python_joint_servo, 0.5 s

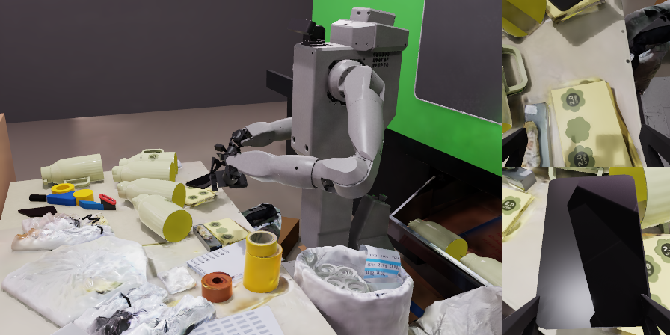R joints 36 -32 -13 121 -14 -31 31, 393 -315 131, 66 42 -63, 53 -85 -1, 75. L joints 42 51 -67 -110 27 29 45, 462 23 205, -2 -71 -71, -100 4 -1, 90. Camera 970 1699 925, -32 -88 -34, -94 34 0
right.servo_j([0.629, -0.555, -0.222, 2.109, -0.250, -0.548, 0.533])
right.gripper.move(0.075)
left.servo_j([0.734, 0.892, -1.162, -1.916, 0.473, 0.510, 0.780])
left.gripper.move(0.090)

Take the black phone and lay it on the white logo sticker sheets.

right.servo_j([0.485, -0.664, -0.032, 2.077, -0.205, -0.502, 0.647])
right.gripper.move(0.034)
left.servo_j([0.733, 0.893, -1.163, -1.910, 0.471, 0.508, 0.778])
